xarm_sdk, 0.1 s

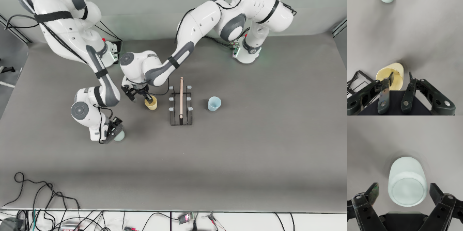R 579 -356 60, -1 -2 -100, 77 -64 1, 85. L 369 -165 65, 7 7 -100, -76 -64 -10, 46. Camera 802 33 940, -34 -4 -94, 0 100 -4
right.set_servo_cartesian([579.1, -356.2, 60.5, 179.4, 1.3, 50.3])
right.set_gripper_position(850)
left.set_servo_cartesian([368.6, -165.3, 64.7, -174.4, 0.7, -49.6])
left.set_gripper_position(457)

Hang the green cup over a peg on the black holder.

right.set_servo_cartesian([589.1, -351.8, 53.7, 179.7, 0.3, 50.0])
left.set_servo_cartesian([371.0, -169.0, 61.2, -174.8, 0.5, -49.6])
left.set_gripper_position(470)
